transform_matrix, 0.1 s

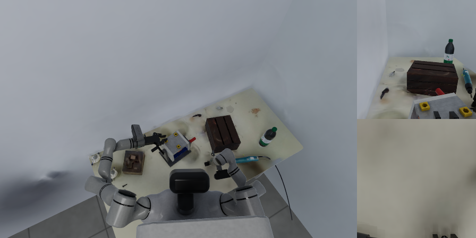R 321 -196 16, 26 5 -96, -17 99 0, 23. L 428 91 193, 31 -88 -35, -94 -34 2, 20. Camera -146 48 1287, 54 -4 -84, -4 -100 2
right matrix: -0.951 -0.169 0.259 0.321 -0.162 0.986 0.048 -0.196 -0.263 0.004 -0.965 0.016; gripper: 0.023
left matrix: 0.137 -0.940 0.313 0.428 -0.323 -0.341 -0.883 0.091 0.937 0.020 -0.350 0.193; gripper: 0.020

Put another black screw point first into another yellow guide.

right matrix: -0.951 -0.169 0.259 0.322 -0.162 0.986 0.046 -0.197 -0.263 0.002 -0.965 0.012; gripper: 0.022
left matrix: 0.137 -0.939 0.314 0.428 -0.324 -0.342 -0.882 0.091 0.936 0.020 -0.351 0.193
